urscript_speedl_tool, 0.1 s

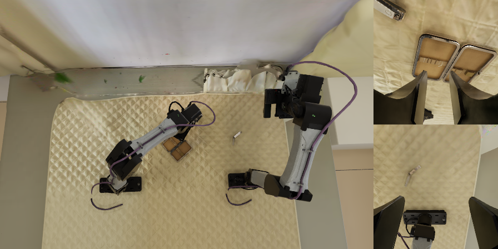R 339 801 215, -1 90 44, 100 -1 4, 87. L -46 1050 149, 2 100 4, 86 1 -52, 29. Camera 1111, 0 98 19, 100 0 0

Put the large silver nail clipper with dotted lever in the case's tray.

speedl(in_tool([0.000, 0.000, 0.000, 0.00, 0.00, 0.00]), a=5) # right
rq_move(0) # right
speedl(in_tool([0.072, -0.046, 0.008, -0.03, 0.00, -0.72]), a=5) # left
rq_move(144) # left
